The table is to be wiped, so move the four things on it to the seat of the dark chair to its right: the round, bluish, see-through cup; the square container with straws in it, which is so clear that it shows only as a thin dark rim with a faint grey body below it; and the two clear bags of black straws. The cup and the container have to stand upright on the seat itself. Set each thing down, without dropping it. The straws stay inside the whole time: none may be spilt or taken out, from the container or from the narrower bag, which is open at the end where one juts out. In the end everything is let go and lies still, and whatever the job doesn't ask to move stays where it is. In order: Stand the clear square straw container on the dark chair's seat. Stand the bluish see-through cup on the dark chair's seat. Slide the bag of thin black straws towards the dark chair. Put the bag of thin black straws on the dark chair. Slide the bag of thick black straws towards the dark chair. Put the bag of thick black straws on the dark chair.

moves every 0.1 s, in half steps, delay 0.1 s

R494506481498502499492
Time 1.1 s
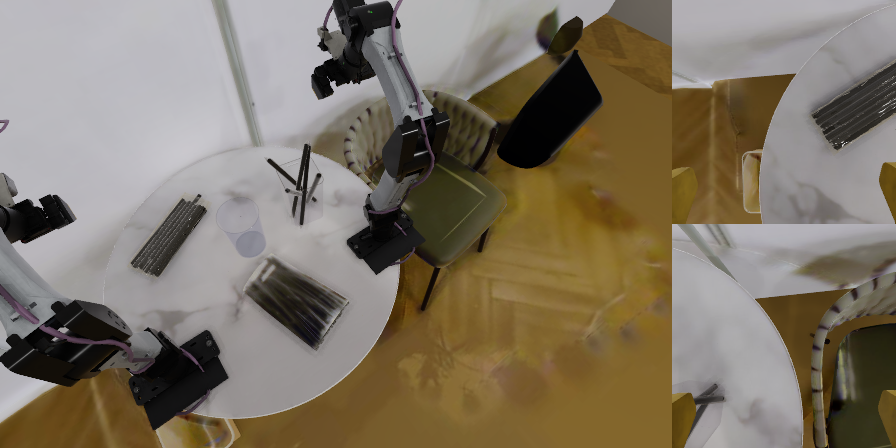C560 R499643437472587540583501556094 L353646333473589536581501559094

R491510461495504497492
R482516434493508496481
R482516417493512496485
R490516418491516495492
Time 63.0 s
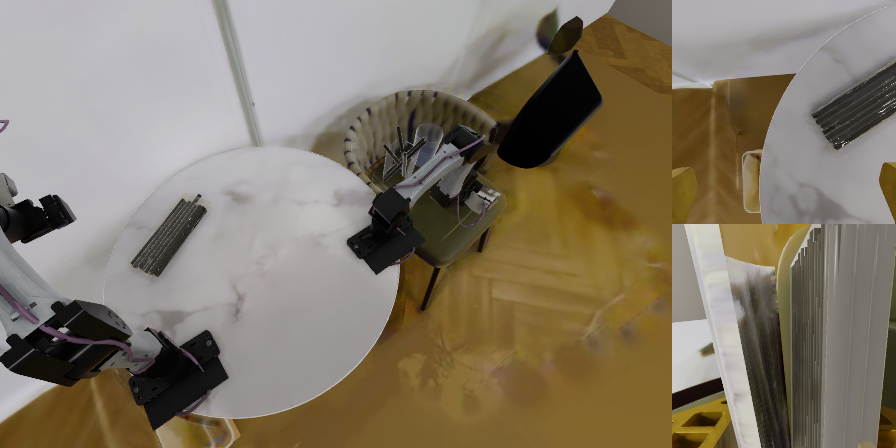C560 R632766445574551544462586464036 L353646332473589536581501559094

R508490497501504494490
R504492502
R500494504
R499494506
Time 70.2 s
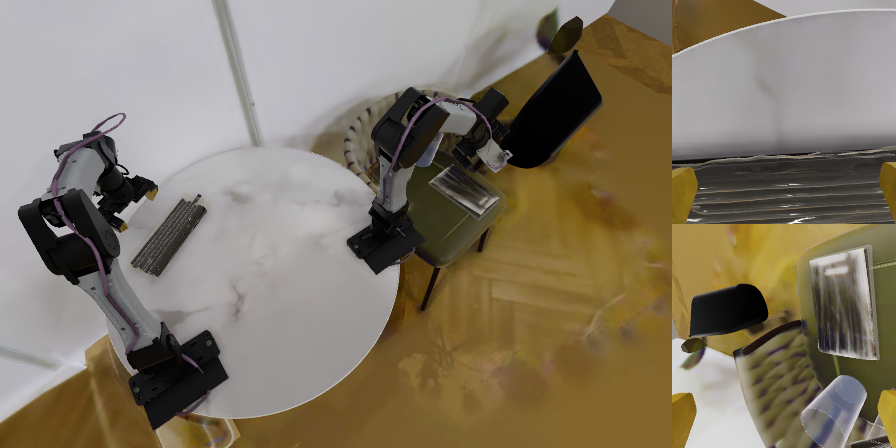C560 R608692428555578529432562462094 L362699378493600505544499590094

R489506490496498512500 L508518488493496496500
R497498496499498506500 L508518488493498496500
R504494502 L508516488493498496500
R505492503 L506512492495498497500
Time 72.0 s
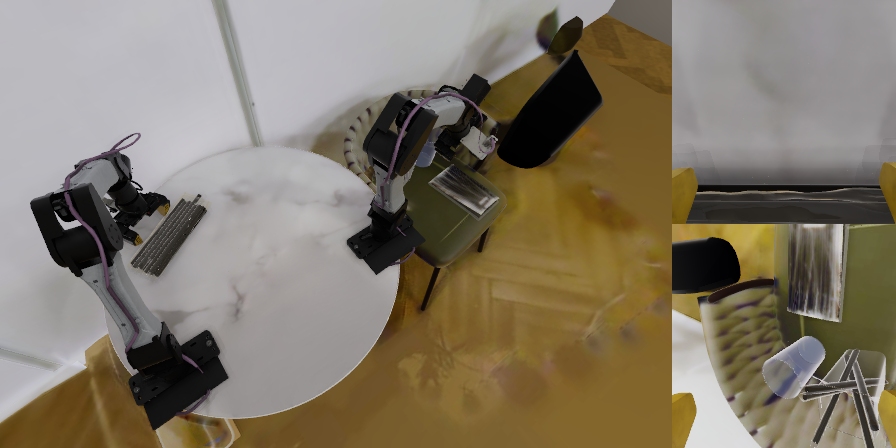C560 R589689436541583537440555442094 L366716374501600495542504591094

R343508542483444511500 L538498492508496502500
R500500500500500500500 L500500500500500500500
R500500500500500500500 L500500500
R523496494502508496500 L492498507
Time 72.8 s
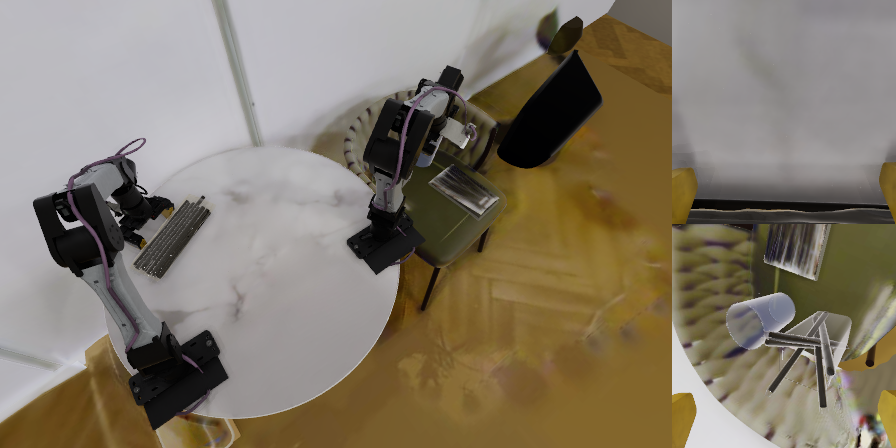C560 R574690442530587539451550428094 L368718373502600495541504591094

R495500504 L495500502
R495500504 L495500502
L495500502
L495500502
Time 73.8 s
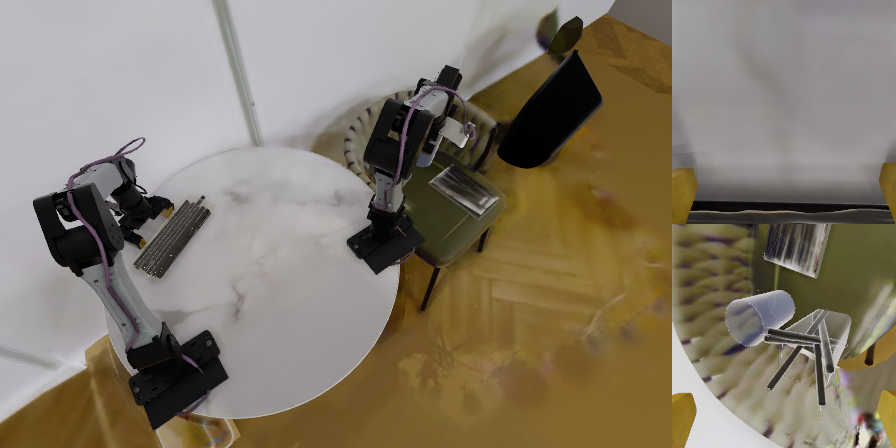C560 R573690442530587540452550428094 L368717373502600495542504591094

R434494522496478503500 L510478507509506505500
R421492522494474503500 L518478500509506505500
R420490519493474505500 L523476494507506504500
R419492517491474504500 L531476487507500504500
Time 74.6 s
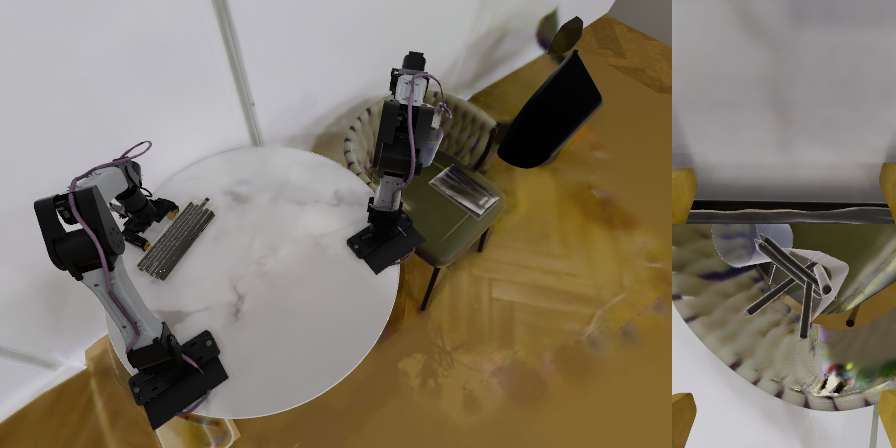C560 R549686452516588544477547415094 L372718371501600497542502591094

R436504498488480505500 L537476485505486503500
R416500501488474505500 L544476480505484503500
R437502499491480504500 L537476485505488503500
R440504489491482504500 L534476486507486504500
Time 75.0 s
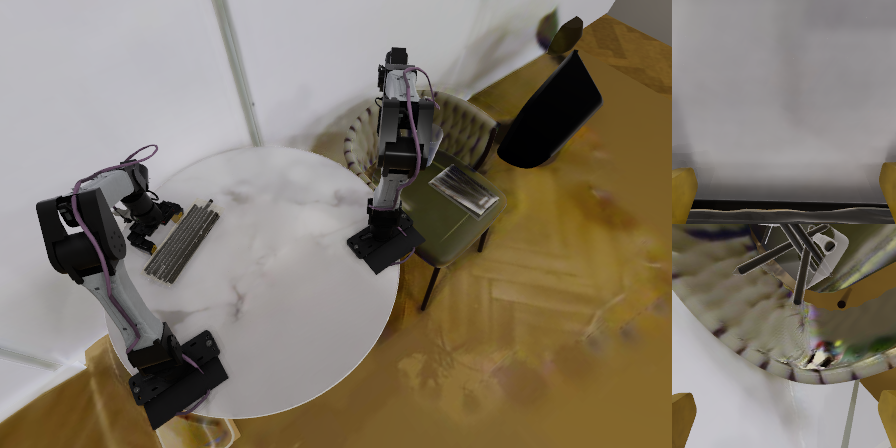C560 R538686454509590543489544411094 L377718369501600496538503593094

R435506482488480505500 L536478487507484504500
R413504482488472505500 L543476482507482504500
R436502485491480504500 L536476487506486501500
R439504479491482504500 L533478488506486501500
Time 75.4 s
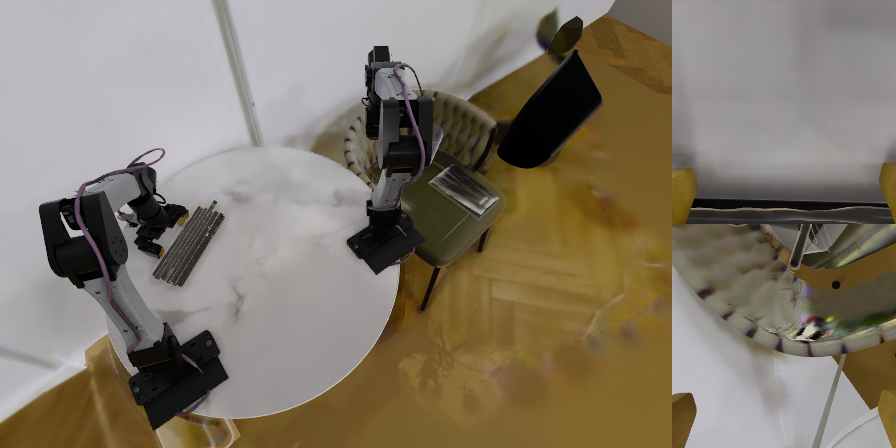C560 R527685454503591542501542409094 L382717366501600496532503595094

R436506471489480503500 L535478489506484501500
R415506467489474503500 L545478483506484501500
R440504473491482504500 L538476488506488501500
R444504469491484504500 L538478488508486502500
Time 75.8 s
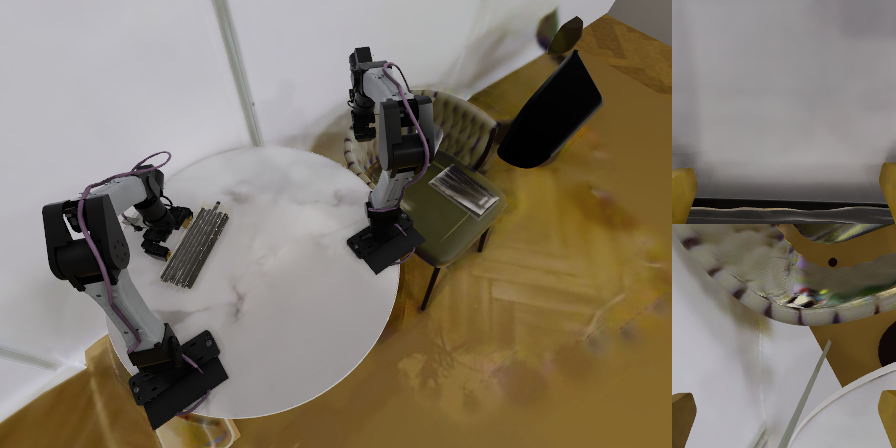C560 R517686452498592540512540409094 L385717365501600496527503596094

R441504462490482502500 L538478488508484502500
R422504455490476502500 L545480483506482501500
R444502464492484503500 L537478490506486501500
R451502464493486501500 L534480491506486501500
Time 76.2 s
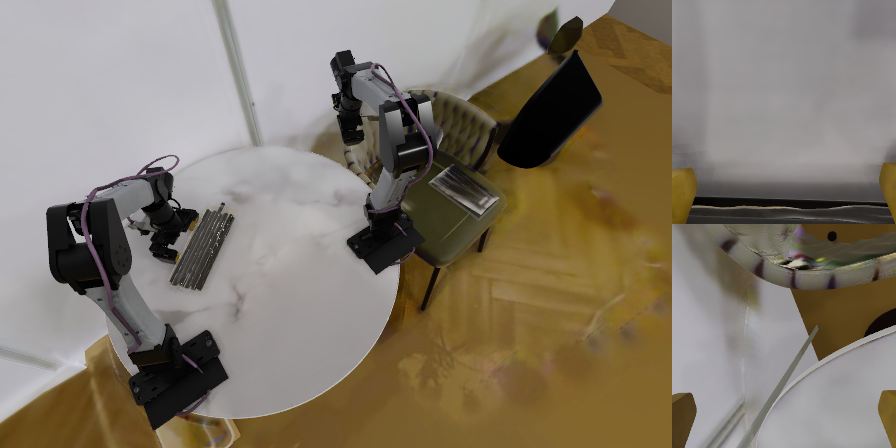C560 R504686447492593537526537411094 L391717362500600496522504598094

R447502459491486500500 L534480491506486501500
R431502451491478500500 L541480485506486501500
R452500462493486501500 L535480489506490501500
R457504462492488498500 L534480491506490501500
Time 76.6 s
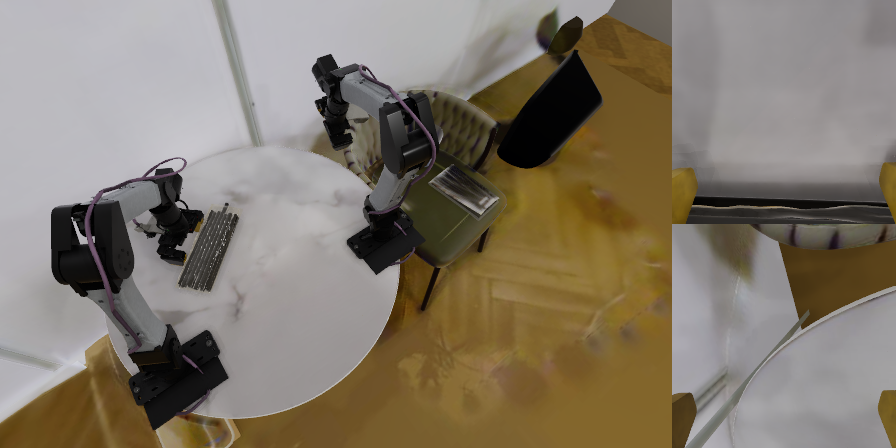C560 R493686441488593534537536415094 L396717361500600496517504598094

R451506459490486497500 L533480492506488501500
R431506451490480497500 L540482489506488501500
R454506463492486498500 L532482490506492501500
R458508464493488496500 L530482491506492501500
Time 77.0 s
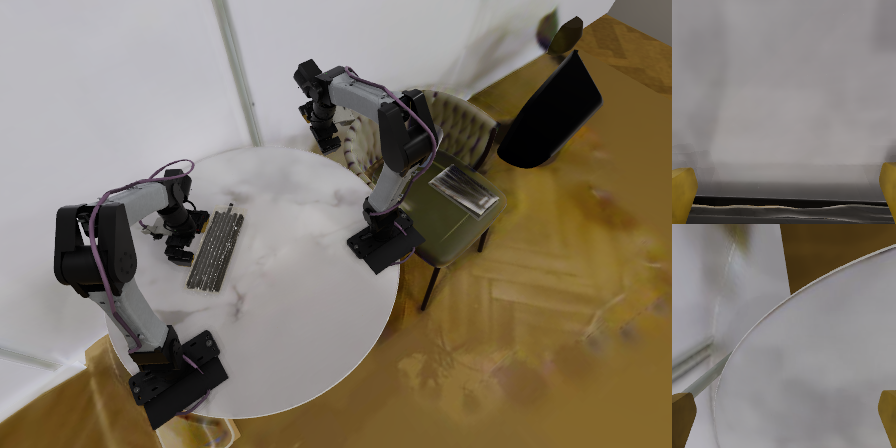C560 R483686436484594531548535419094 L400717361500600496514504599094

R454508463493486496500 L527482491506492501500
R436508453491480495500 L532482490506492501500
R456506464491486495500 L527480491506494501500
R463506467493490496500 L517480493506494501500
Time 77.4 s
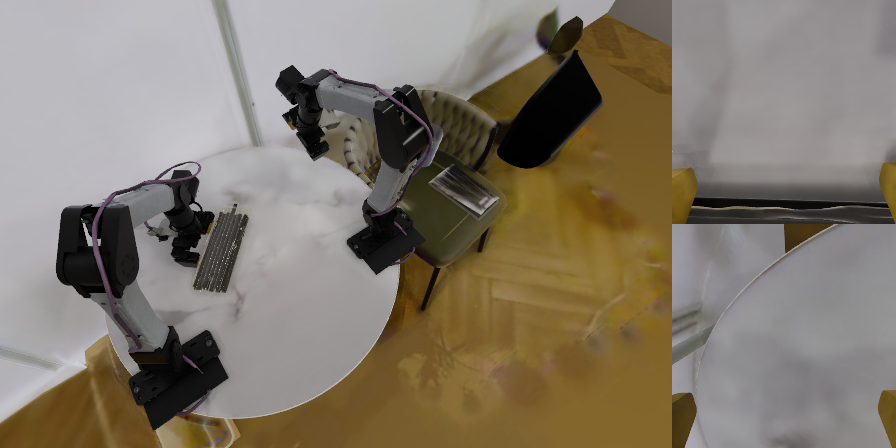C560 R473686430481594528557534425094 L404717360500600497512503599094

R468506470493490496500 L508480493506494501500
R463506467493488496500 L505482494504496500500
R466508469491490495500 L505482494504496500500
R475508474491492495500 L505482494
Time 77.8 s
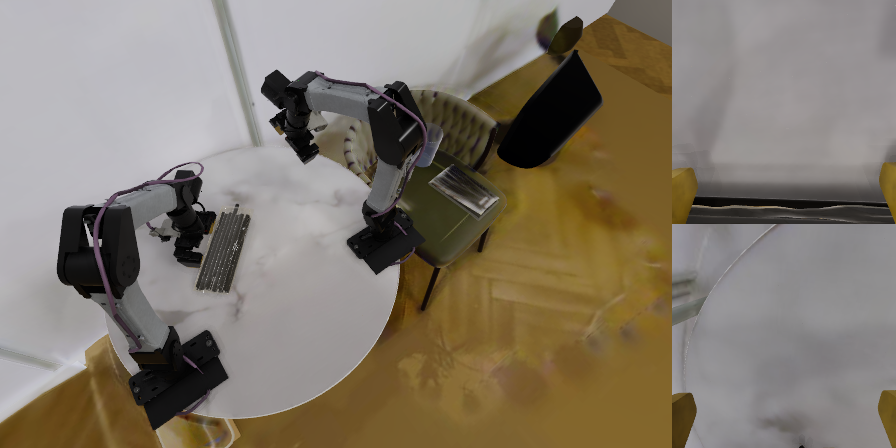C560 R466686427479594525563533430094 L405717360500600497510503599094

R488508480493496496500 L504484493
R491506482493498496500 L504490493
R493506483493498496500 L503498495
R491506482493498496500 L501502494
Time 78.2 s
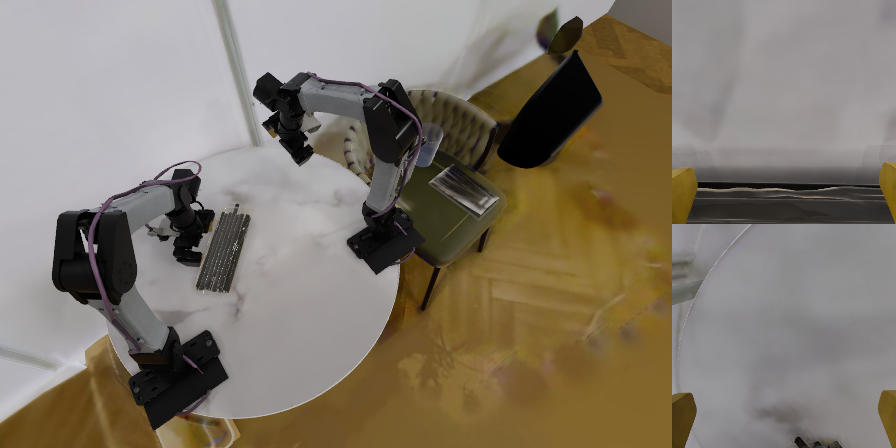C560 R462686425478595524566532433094 L405714360500600500509500600094

R491508482493498496500 L500502496
R493508483493498496500 L500502496
R493508483493498496500
R498508486493498496500
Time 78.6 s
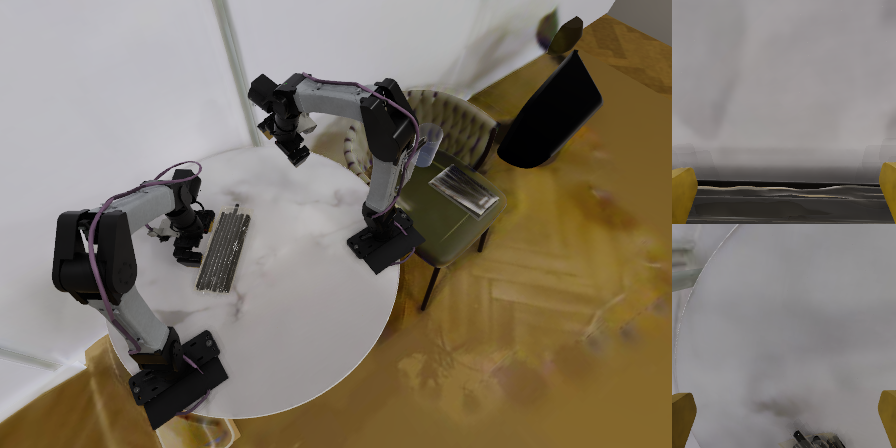C560 R459686423478595523568532434094 L406714360500600499509501600094

R502508488493500496500
R506506489493502496500
R507506490493502496500
R507506490493502496500
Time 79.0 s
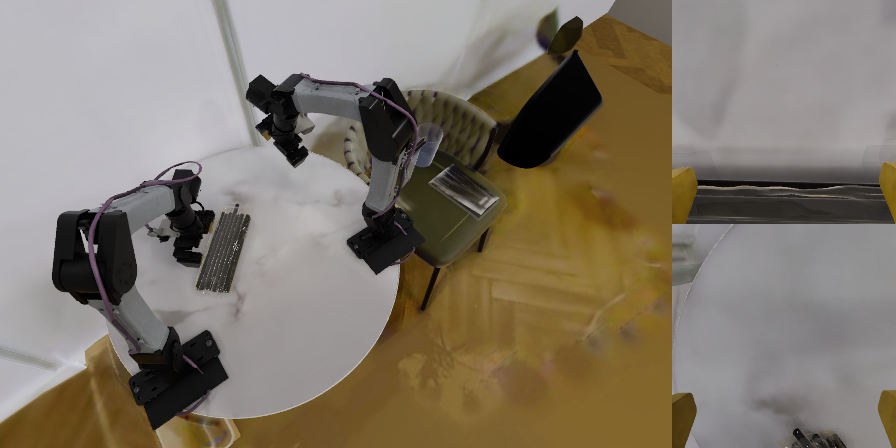C560 R458686423478595523569532435094 L406714359500600499509501600094

R507508490493502496500
R506508492493502496500
R504504493
R502502496
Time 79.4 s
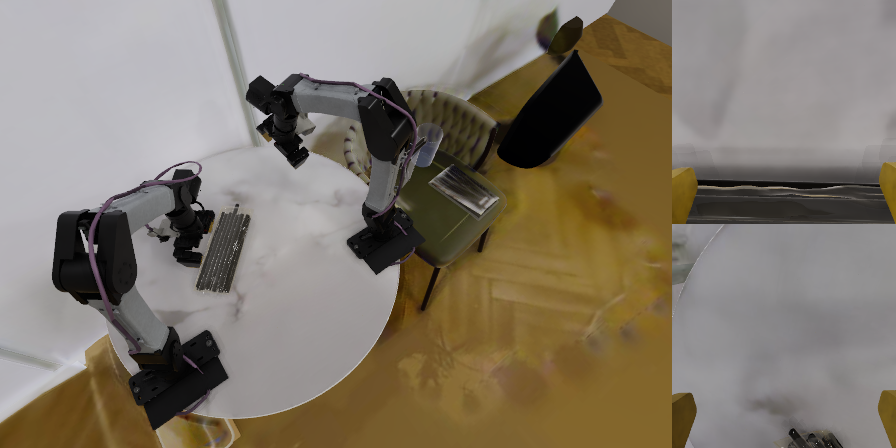C560 R459687422479596521569529434094 L406714359500600499509501600094

hold
hold
hold
hold
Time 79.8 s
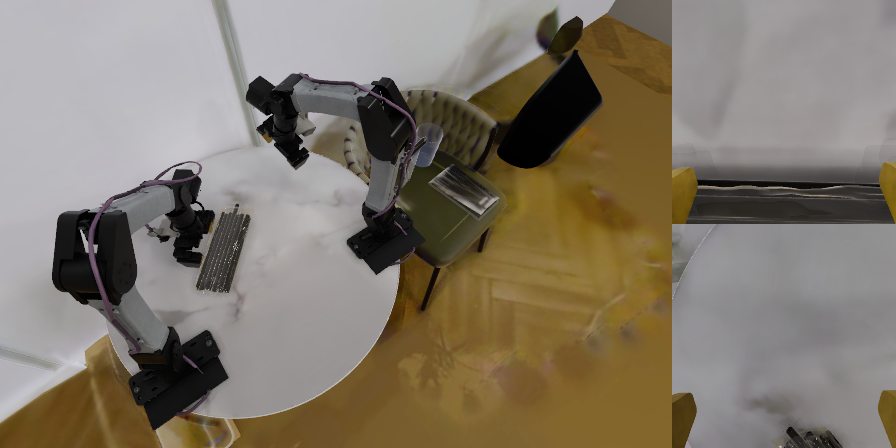C560 R459687421480596520569528434094 L406714359500600499509501600094

R490502481500494500500 L493484501501502503500
R477506461500488500500 L484466501501500507500
R459512427500480500500 L465434498503504513500
R449518406501474498500 L450402501507508517500
R446524395501472498500 L427382489512522520500
R448530396502472496500 L406378469513534523500
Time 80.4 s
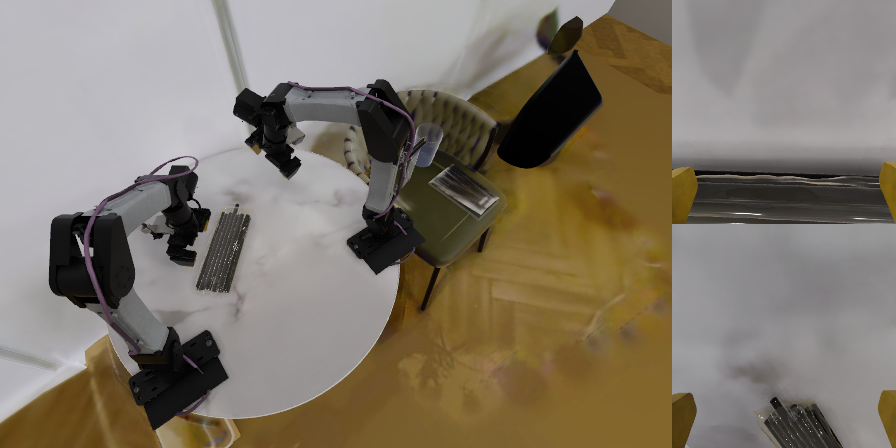C560 R452687409477596516577529443094 L402708358495600498511502599094

R450532400503474495500 L391390446509546525500
R450530402503474495500 L386398437507556526500
R446526404504474497500 L386406434506564528500
R439516405504474500500 L387414430503568529500
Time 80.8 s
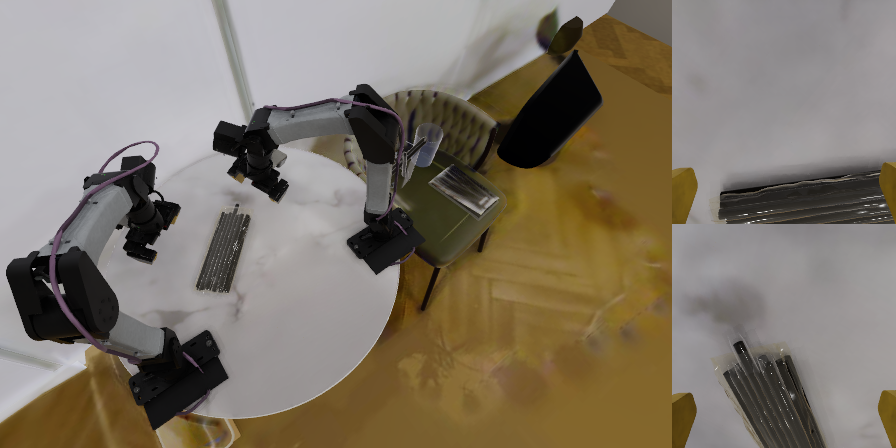C560 R443692390478597510587525458094 L386690352485598508527496596094

R434514405505472503500 L398422436502568526500
R435514403505472503500 L408426443502566526500
R438516407505474503500 L430442461502556522500
R440516411504474502500 L448450478505548516500
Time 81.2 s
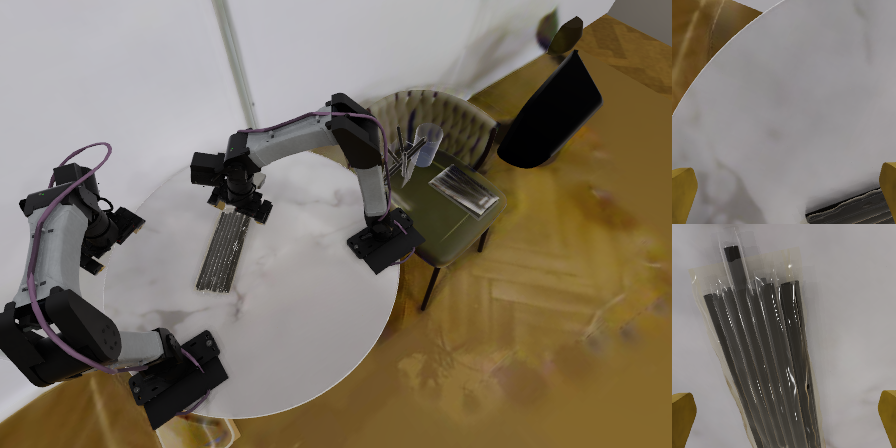C560 R433695372476597506594524474094 L369679340477596514550500586094

R450514427504478502500 L473462500506536510500
R459512440504482502500 L486468511510526507500
R478508468504490500500 L493470517511516506500
R490504488504494500500 L493472517513510505500
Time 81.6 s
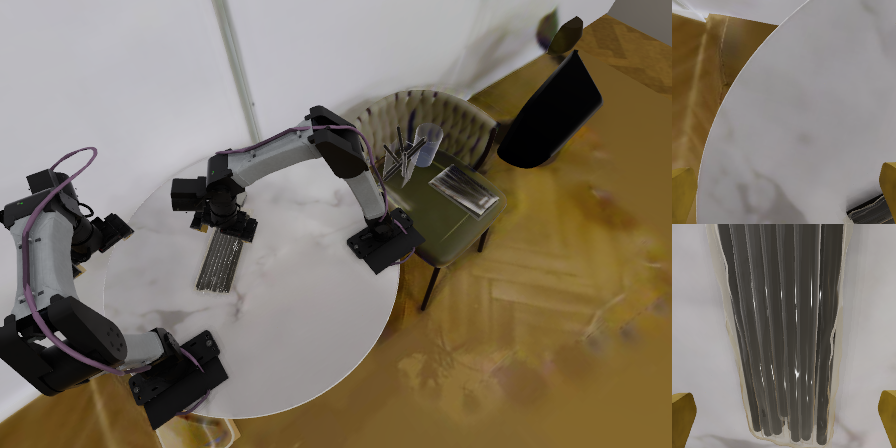C560 R426697360475597503596525485094 L365677337476596515562503578094

L492472516513506505500
R500504504 L491472518513504505500
R500504504 L492474516513502505500
R500504504 L494482512510500503500
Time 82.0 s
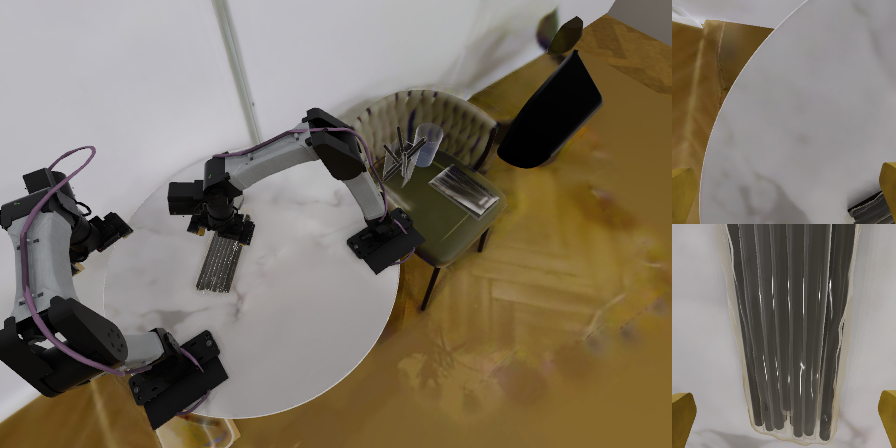C560 R424697358475597502596525486094 L365675337476595518565502576094

R500504504 L495492509505500503500
R500504504 L496498507
R501502503 L497500505
hold
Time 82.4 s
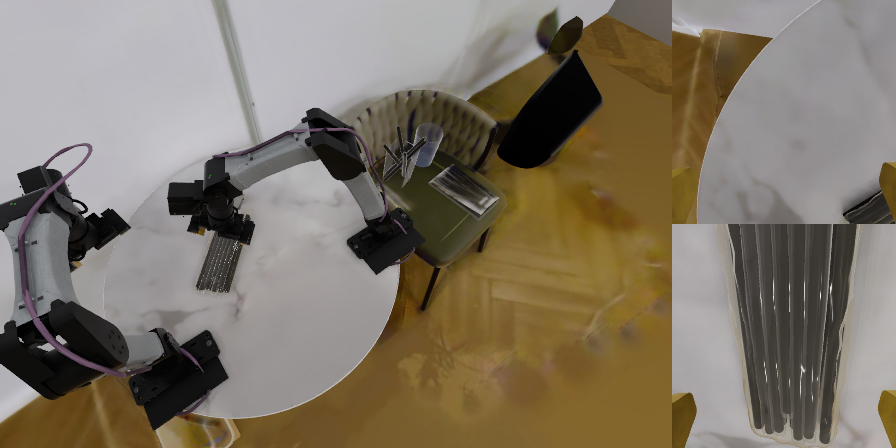C560 R424697358475597504596525487094 L364674338475595521566501575094

hold
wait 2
R500520500
R497538501
R499564502500502500500
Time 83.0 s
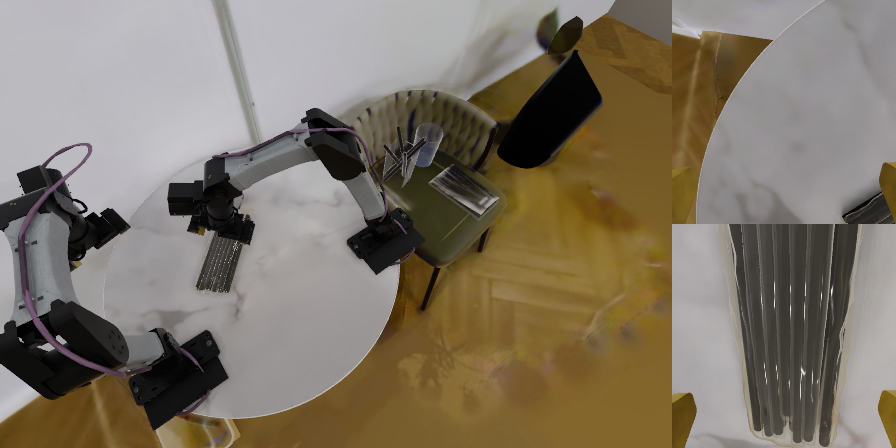C560 R424698359475597504596526488094 L364674339475594521566500575094

R498584504
R488572505499502497500
R475548505
R470530505497502496500
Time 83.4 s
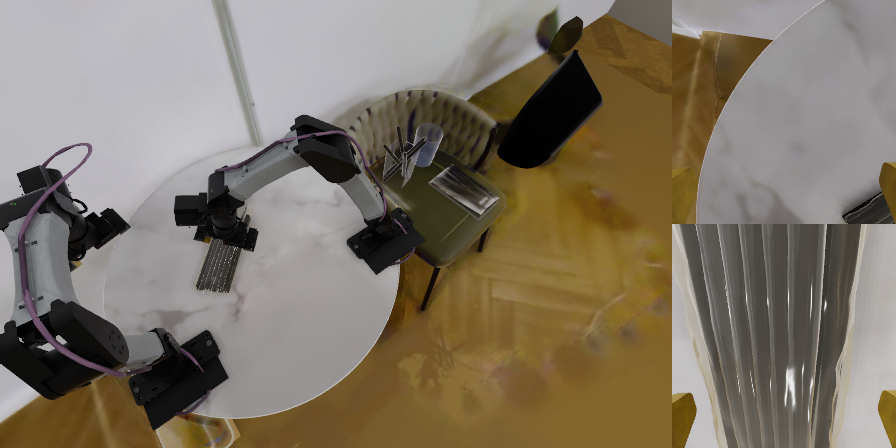C560 R425708359478597505597523488094 L364674339475594521566500575094

R468518506496502491500
R476518503494502481500
R496530507492502467500
R514532507492504460500
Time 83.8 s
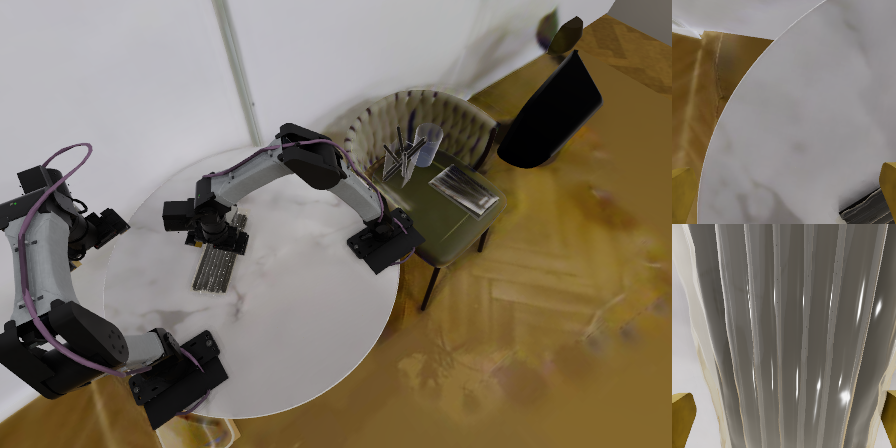C560 R418712358479598505597521488094 L364674339475594521566501575094

R521530507492504460500
R529518506492502469493
R531510505493502478493
R529502506494502486486
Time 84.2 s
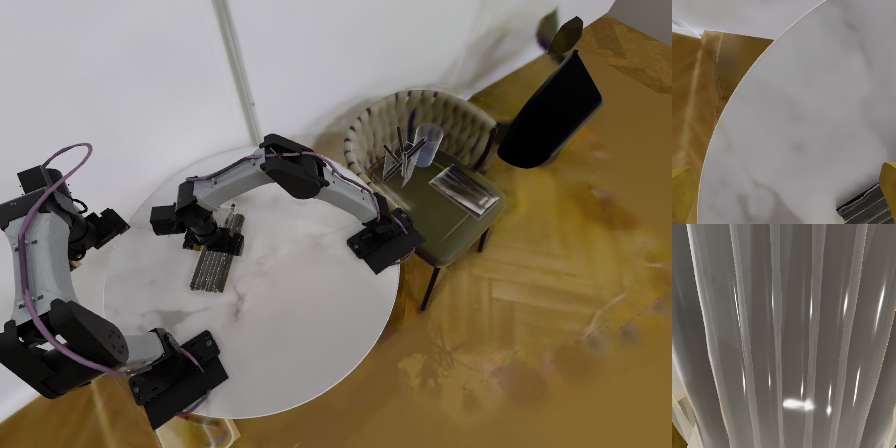C560 R417717358495600503599506488090 L364674339475594521566501575094

R522500505495504488486
R521502504494504490486
R518502505494504490493
R514502503495504493493
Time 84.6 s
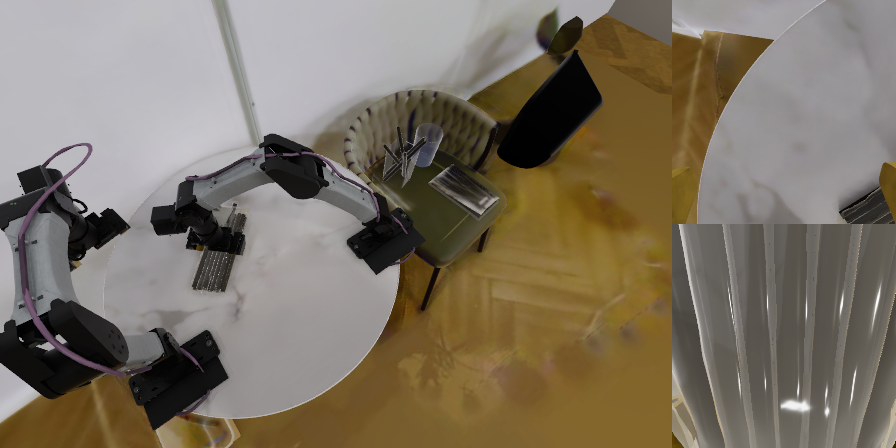C560 R418717359498600503599503488087 L364674339475594521566501575094

R512492502497502494493
R507482499
R506450497
R499420497
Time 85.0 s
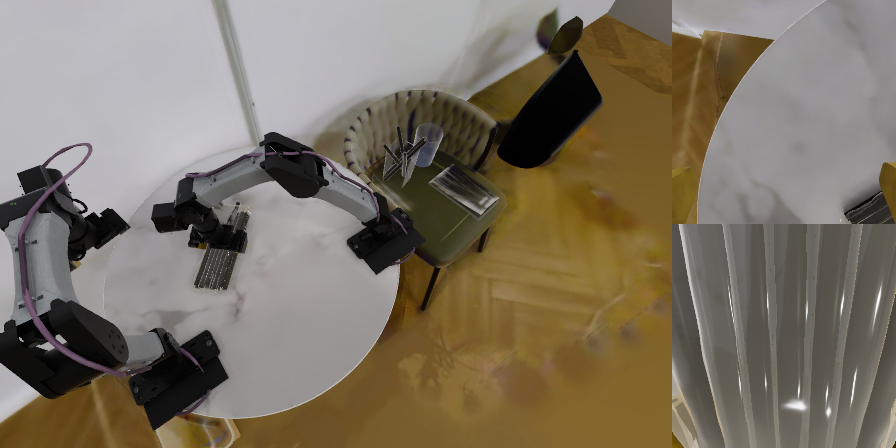C560 R420716359501600502599499487087 L364674339475594521565501576094

R495412497
R497416501
R504444502
R508464502
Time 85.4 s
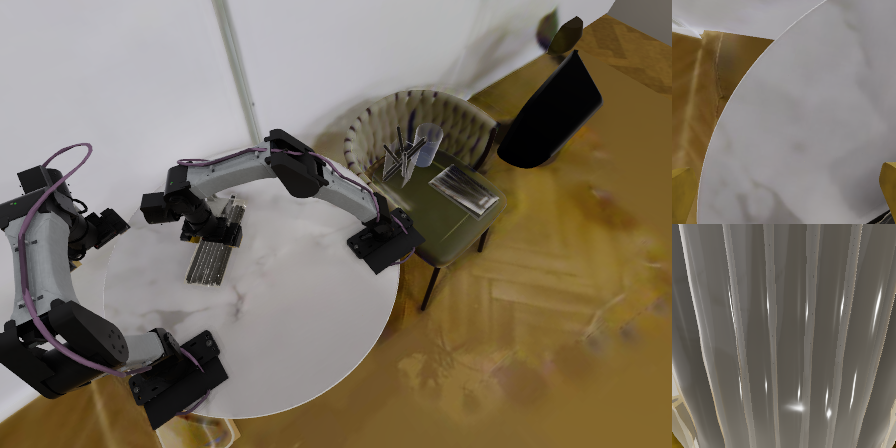C560 R419705359501600500599499487087 L364674339475594521565501576094

R504478502
R497480501
R493482501501500507490
R491482500502500510490
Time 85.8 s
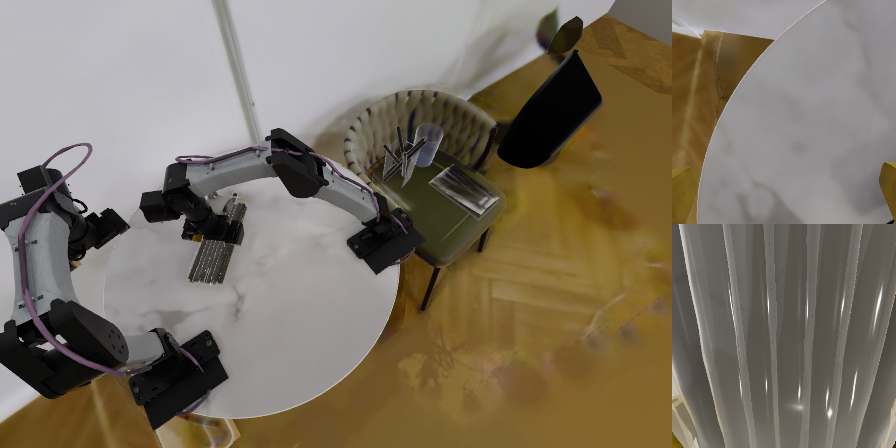C560 R421704359504600500599496487087 L364674339475594521565501576094

R491482500502500510490
R491482500500500509490
R493484501501500507490
R495490502
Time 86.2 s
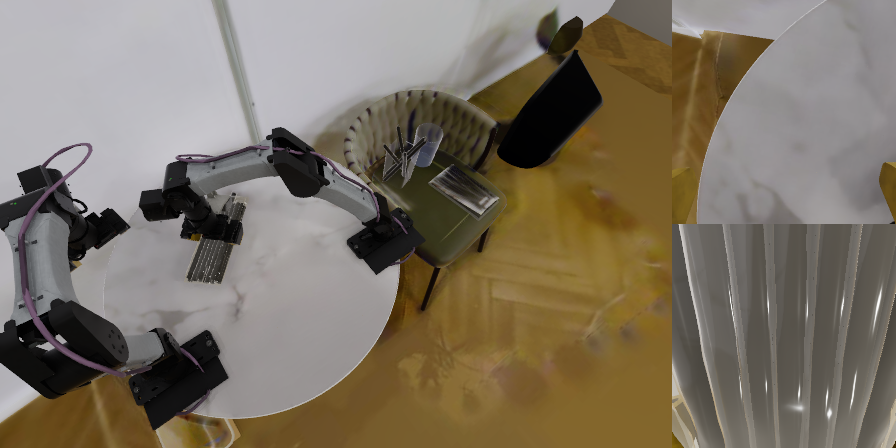C560 R420702359502600500599498487087 L364674339475594521565501576094

R497496501
hold
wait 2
R515500519502508501490
R530498538502514501490
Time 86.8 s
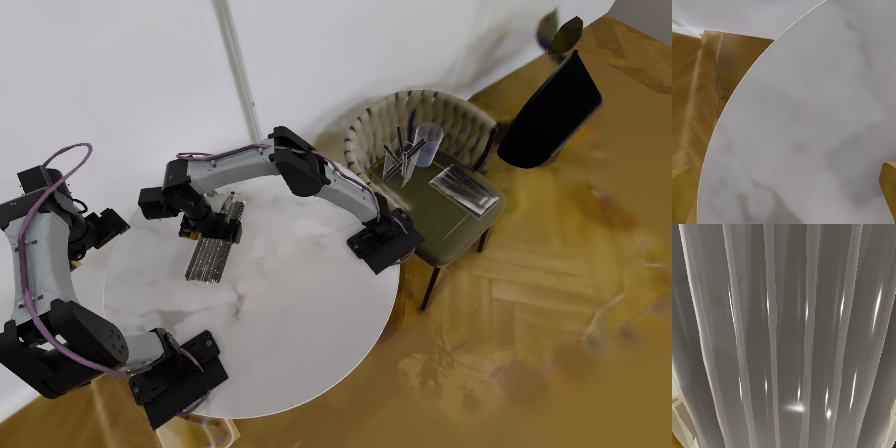C560 R420702359500600500599500487087 L364674339475594521565501576094

R562492575500526500490
R578486606502538501490
R594484627501548503490
R597484634500550504490
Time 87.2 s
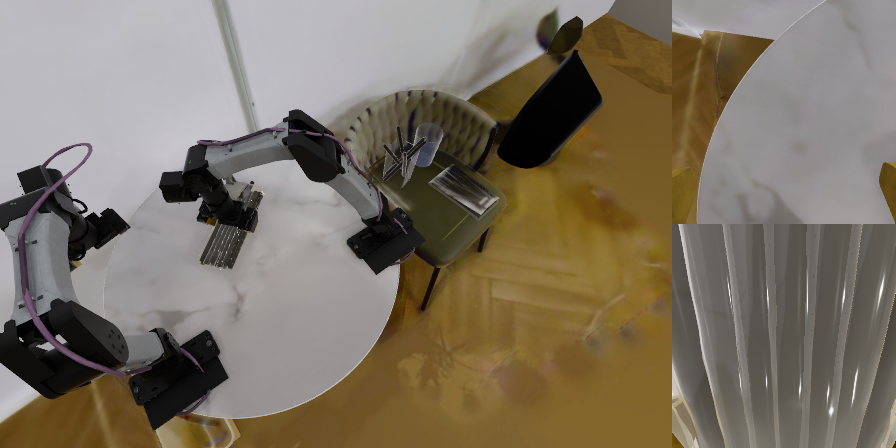C560 R432700371502600501597498474087 L364674339475594521565501576094

R601490631501552503490
R605494629501552503490
R611498621500552500490
R618500615500552500490
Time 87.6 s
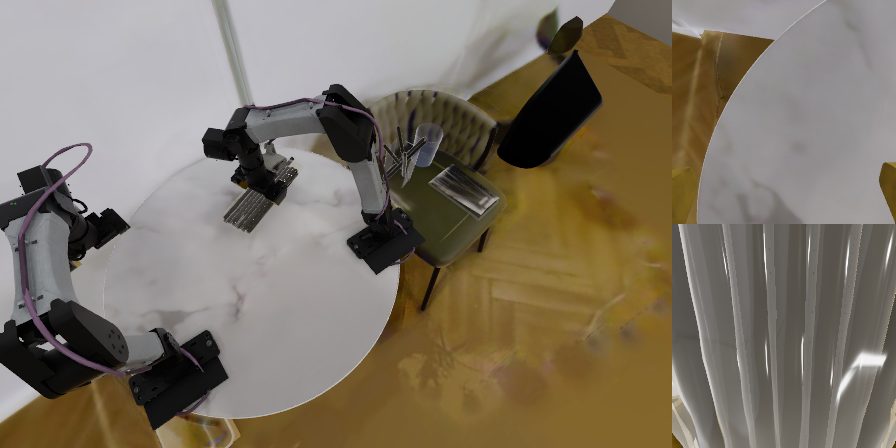C560 R450697393500600501585500447087 L364674339475594521565501576094

R625500610500554500490
R633502605498554499490
R639504597499556497490
R643506590497554496490
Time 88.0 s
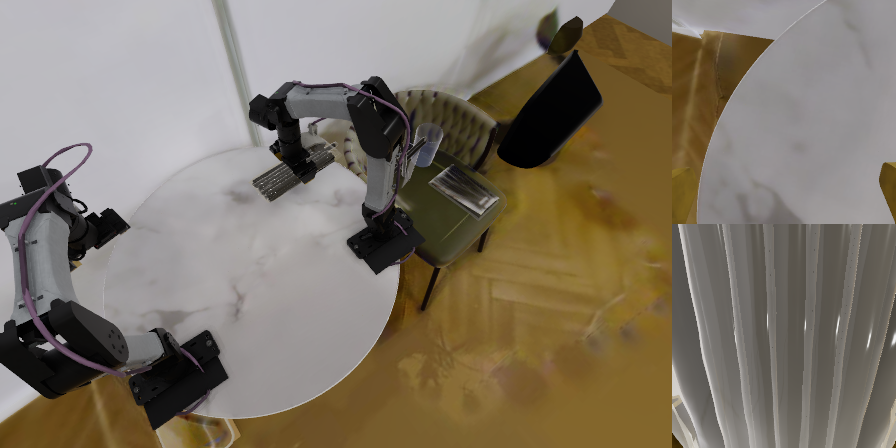C560 R472695413499600502562502421087 L364674339475594521565501576094

R647508581497554496490
R651508574496554498490
R657510563495554497490
R659510558495554497490
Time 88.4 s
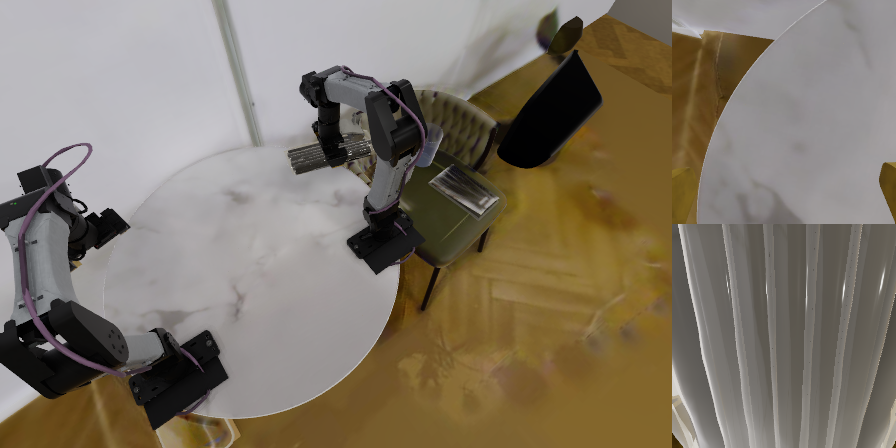C560 R497694428500600502529502404087 L364674339475594521565501576094

R662514544494552499490
R664516531494552499490
R665518516494552499490
R665520507495552502490
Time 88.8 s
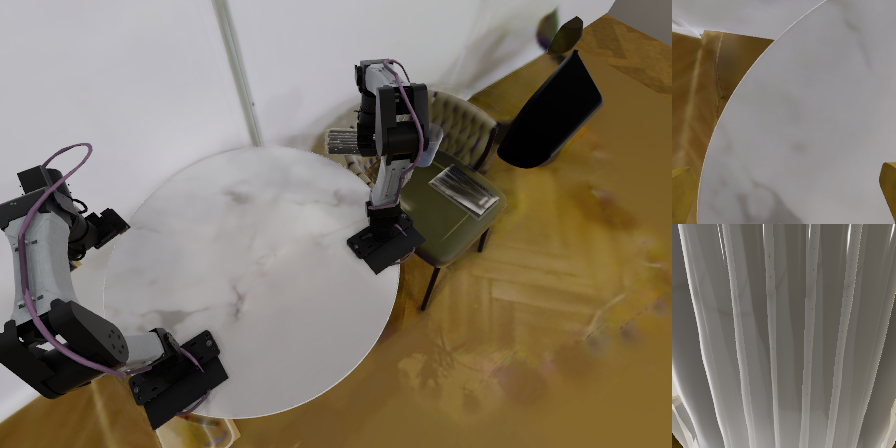C560 R525694437501600503493503400087 L364674339475594521565501576094

R666524493495552502490
R665526486495550502490
R664526479495548502490
R667522478496548503490
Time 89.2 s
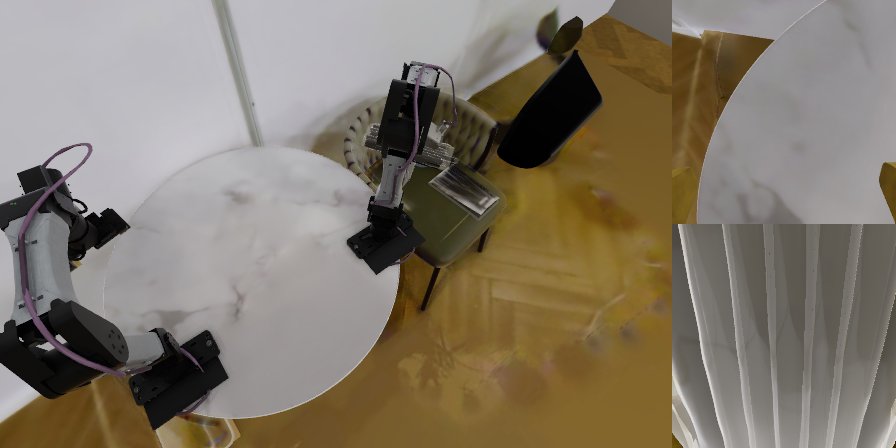C560 R554697434501600501459501409087 L364674339475594521565501576094

R667528478499548502490
R666538476499548502490
R634582480499538502490
R608624486499530502490
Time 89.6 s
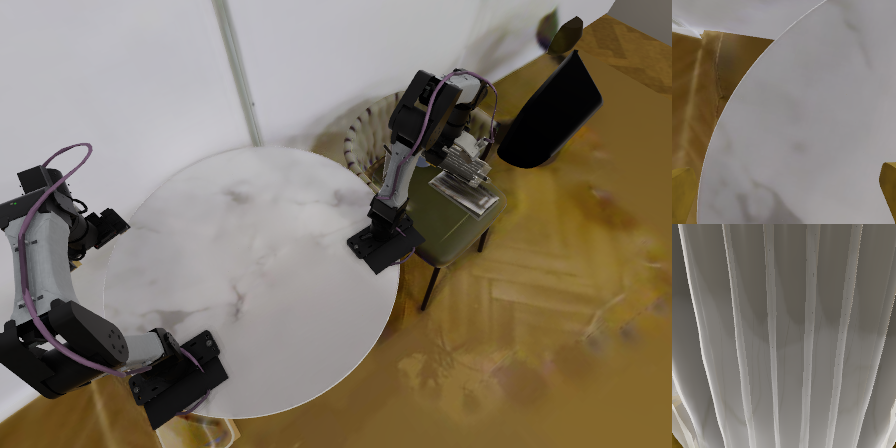C560 R581700428501600500432501426087 L364674339475594521565501576094

R561664496499514502490
R526688502
R509696505
R511696510
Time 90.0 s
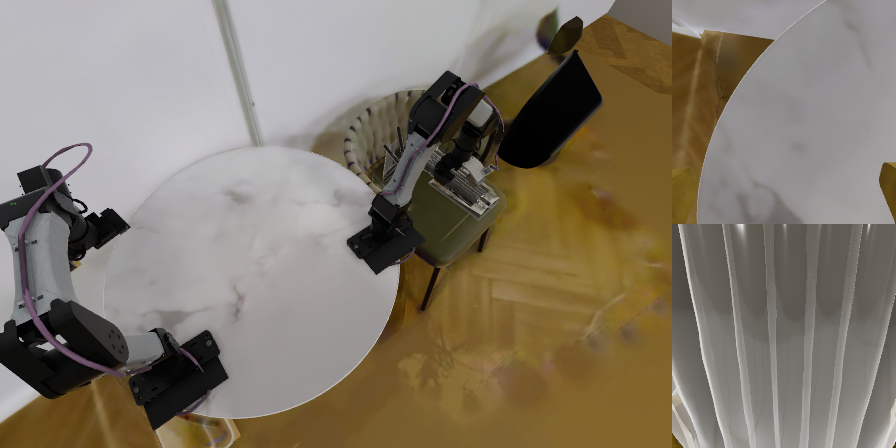C560 R590720425499600497425498434087 L364674339475594521565501576094

R512694515507498495490
R512696515508498493490
R511686513508498493490
R508678511507498495490
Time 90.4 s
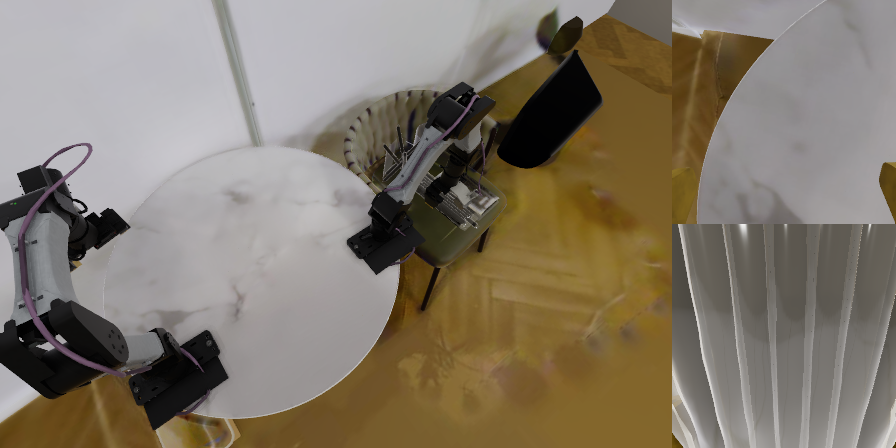C560 R589753424498600496425496434087 L364674339475594521565501576094

R506642510507498495490
R510612512507498495490
R513578514507498495490
R508562511505498496490
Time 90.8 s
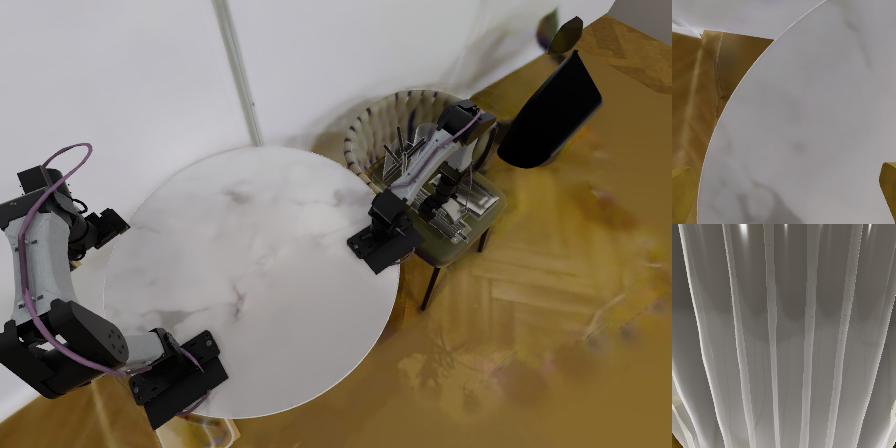C560 R589772424499600497425497434087 L364674339475594521565501576094

R498548504
R488542494
R484534487497500505514
R484530487497500505509
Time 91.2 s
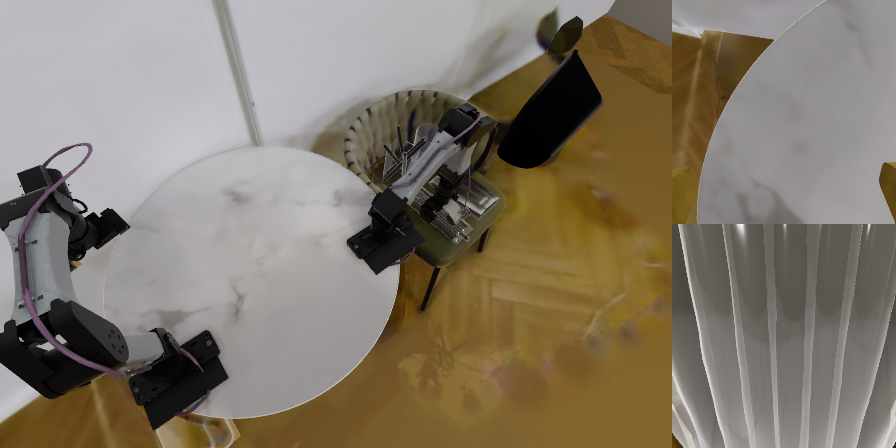C560 R592777427503600501425503434087 L364674339475594521565501576094

R482528486496498507507
R480528487496498507500
R480528487496498507500
R478528486496498507500
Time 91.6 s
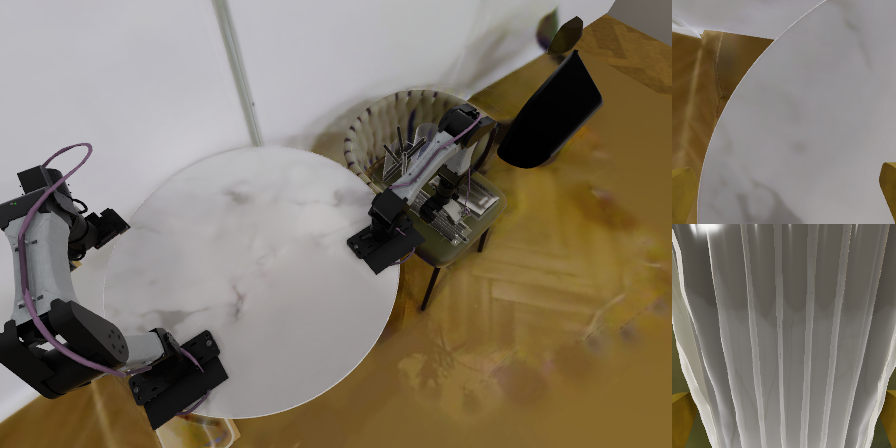C560 R593778427503600501425503434094 L364674339475594521565501576094

R481524485496498507500
R487514491
R494504499
hold
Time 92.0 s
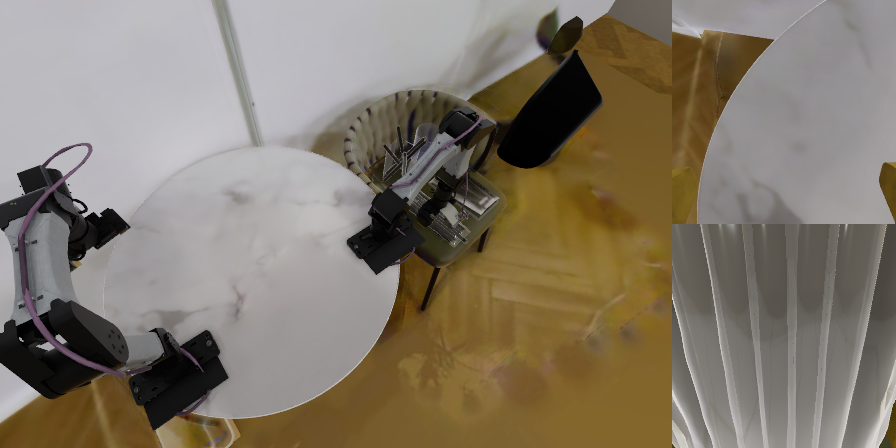C560 R590781425501600499425500433094 L364674339475594521565501576094

hold
R503486504
R506472505
R508452506
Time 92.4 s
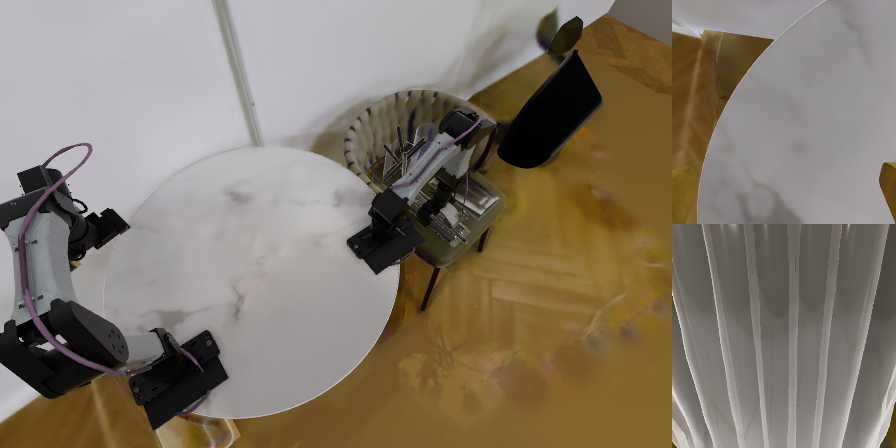C560 R590781425501600500426500433094 L364674339475594521565501576094

R511430510
R513394514
R509372509
R500346500
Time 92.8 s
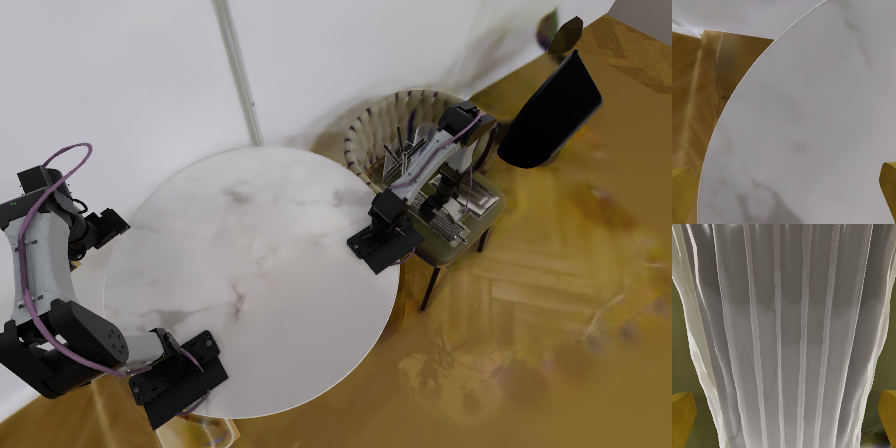C560 R591772426500600500426500433094 L364674339475594521565501576094

R492332494
R486324488
R481322484495502506500
R475324478492502507500
